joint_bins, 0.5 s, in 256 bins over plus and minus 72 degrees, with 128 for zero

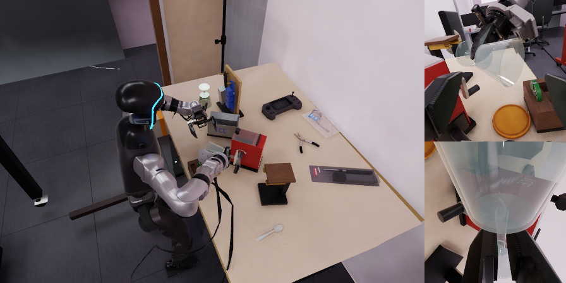R joints -87 -91 90 -35 -5 10 12, 306 -92 142, 62 52 -58, 35 48 81, 11. L joints -48 57 -53 15 -67 -32 -65, 259 43 160, -5 -100 5, -98 4 -20, 81. Camera 29 -636 965, 23 60 -77, 93 -36 0

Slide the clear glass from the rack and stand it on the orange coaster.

141 151 128 181 189 73 157 0 128 128 128 128 128 128 128 255
